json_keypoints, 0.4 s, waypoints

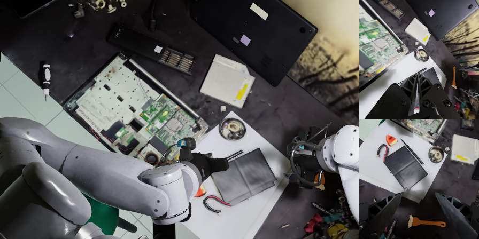R 445 -31 100, -10 35 -93, 87 48 8, 68. L 318 113 109, 62 4 -78, 61 -66 45, 0. Camera 92 7 1102, 24 22 -95, 68 -74 0
{"right": {"points": [457.0, -72.6, 211.6, 406.7, -52.2, 96.0, 483.2, -10.2, 103.3]}, "left": {"points": [243.4, 107.8, 202.4, 324.4, 106.3, 113.3, 312.2, 119.5, 104.3]}}

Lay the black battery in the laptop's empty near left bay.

{"right": {"points": [472.7, -32.4, 179.7, 420.7, -44.2, 63.6, 471.7, 26.9, 66.6]}, "left": {"points": [222.8, 65.4, 171.8, 296.1, 66.2, 76.3, 280.9, 75.2, 66.9]}}
